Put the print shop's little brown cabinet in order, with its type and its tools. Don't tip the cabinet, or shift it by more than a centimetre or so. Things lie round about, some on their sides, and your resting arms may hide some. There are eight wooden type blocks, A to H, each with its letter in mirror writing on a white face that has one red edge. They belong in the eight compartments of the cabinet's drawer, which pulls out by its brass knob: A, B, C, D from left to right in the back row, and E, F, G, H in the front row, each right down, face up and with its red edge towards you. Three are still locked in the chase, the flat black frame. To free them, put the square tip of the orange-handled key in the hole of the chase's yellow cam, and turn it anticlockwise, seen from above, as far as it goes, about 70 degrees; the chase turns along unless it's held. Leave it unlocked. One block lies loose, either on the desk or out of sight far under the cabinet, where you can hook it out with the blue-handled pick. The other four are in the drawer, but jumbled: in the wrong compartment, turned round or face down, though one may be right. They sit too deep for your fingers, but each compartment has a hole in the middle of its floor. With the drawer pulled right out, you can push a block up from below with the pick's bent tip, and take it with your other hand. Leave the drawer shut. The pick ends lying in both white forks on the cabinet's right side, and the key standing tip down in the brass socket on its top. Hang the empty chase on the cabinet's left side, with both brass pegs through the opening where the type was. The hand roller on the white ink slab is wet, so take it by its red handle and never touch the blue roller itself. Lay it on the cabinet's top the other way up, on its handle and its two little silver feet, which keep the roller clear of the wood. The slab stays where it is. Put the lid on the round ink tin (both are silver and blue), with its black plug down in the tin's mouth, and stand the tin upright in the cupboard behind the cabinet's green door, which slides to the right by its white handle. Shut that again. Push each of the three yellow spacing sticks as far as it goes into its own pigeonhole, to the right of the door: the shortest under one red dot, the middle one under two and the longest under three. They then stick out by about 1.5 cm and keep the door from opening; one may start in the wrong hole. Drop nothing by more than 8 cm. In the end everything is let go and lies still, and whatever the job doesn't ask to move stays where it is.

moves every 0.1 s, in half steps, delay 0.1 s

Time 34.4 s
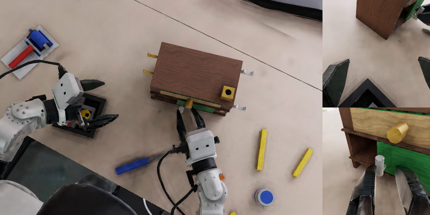C579 R516694286472517594596501529025e525683197 L475695292587539530542473413082e415673237

R524496498
R526496497
R522496499
R516496500
R512496500
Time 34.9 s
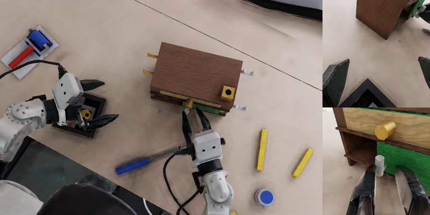C579 R518694286472517594596501529025e526682197 L475695292587539530542473413082e415673237

R512496500
R512496500
R512496500
R510496501
R507496501
R504498503
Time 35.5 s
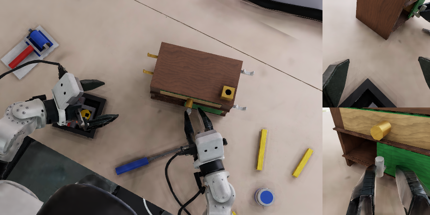C579 R519694286472516595596501528025e526682196 L475695292587539530542473413082e415673237

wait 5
R497498490
R493496483
R491494475
R488494474
R488494466
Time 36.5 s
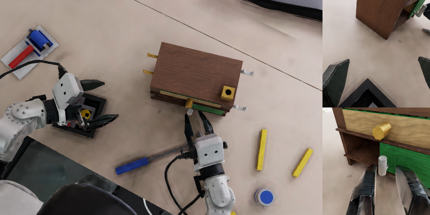C579 R519693284473516595596501527025e525682194 L475695292587539530542473413082e415673237

R487492459498502501500
R512494455496516505500
R535496456495530507500
R555500459493538508500
R559502463493542508500
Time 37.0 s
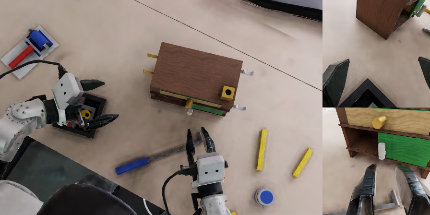C579 R523693274487519597599505512025e522680184 L475695292587539530542473413082e415673237

R559502463491542509500
R559504458490542510500
R557504450489540508500
R557506446487542509500
R553504439485540506500
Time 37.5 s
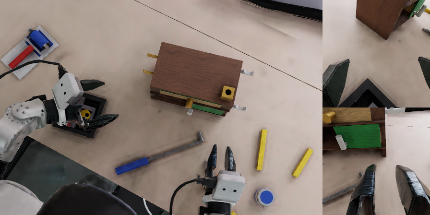C579 R535694265514526596598510483025e516678178 L475695292587539530542473413082e415673237

R552504433482540505500
R549504427481538503500
R546504427480538504500
R529502450485526501500
R525500454485522501500
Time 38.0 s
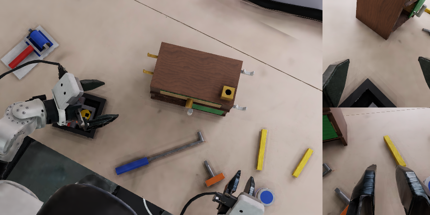C579 R548694250542538582587508451025e510674171 L475695292587539530542473413082e415673237

R522502454485520501500
R522504449485520501500
R515504460487514500500
R513510470489512501500
R513516477491510500500e508490489
